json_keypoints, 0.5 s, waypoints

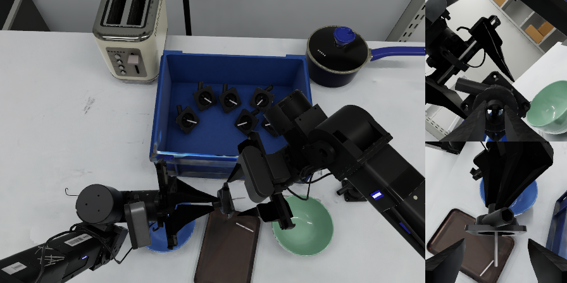R 222 -9 197, -19 61 -77, 96 29 0, 63. L 208 43 190, 2 -99 12, -68 -10 -72, 16. Camera 41 32 776, 44 1 -90, 3 -100 0
{"right": {"points": [244.2, -82.2, 289.4, 182.1, -20.9, 197.2, 261.5, 2.9, 196.8]}, "left": {"points": [205.4, 162.2, 176.1, 195.1, 41.3, 177.2, 220.0, 44.9, 203.6]}}

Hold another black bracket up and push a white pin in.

{"right": {"points": [246.6, -99.0, 260.2, 175.4, -18.3, 189.9, 263.8, 7.8, 190.7]}, "left": {"points": [205.4, 162.2, 176.1, 200.7, 42.1, 183.2, 214.4, 44.1, 197.7]}}
